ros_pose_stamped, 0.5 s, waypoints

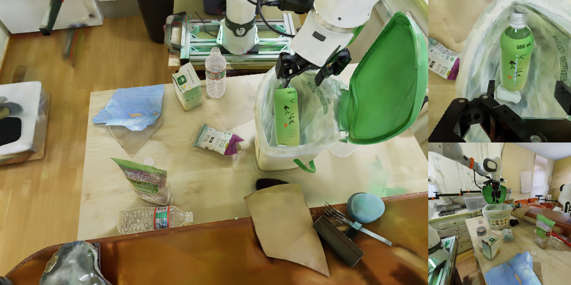R 509 99 273, -11 -2 -99, -8 100 -1, 74. Camera 923 -102 779, -46 0 -89, 1 100 -1
pose: {position: {x: 0.5092, y: 0.0986, z: 0.2732}, orientation: {x: 0.039, y: -0.998, z: 0.008, w: 0.056}}
gripper: {position: 0.0738}

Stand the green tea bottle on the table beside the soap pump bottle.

pose: {position: {x: 0.5256, y: 0.1102, z: 0.2687}, orientation: {x: 0.066, y: -0.996, z: 0.011, w: 0.053}}
